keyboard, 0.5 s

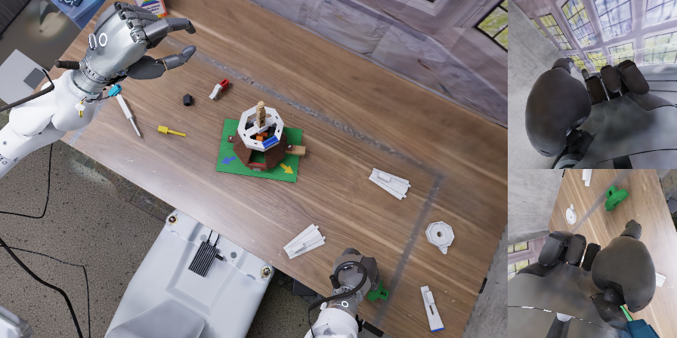R 258 843 -80, 52 82 -24, -37 -4 -93, 76, tips -47 -124 239, -46 -216 240, -13 -152 139, 9 -147 136, 26 -157 126. L -108 489 341, 90 26 36, 12 -92 37, 23, tips -34 143 237, -34 174 236, -12 143 142, 9 141 144, 23 151 131. Camera 956, 0 97 23, 100 0 0

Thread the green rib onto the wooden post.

R> d22 f16 s13 e3 l3 z3 L> x1
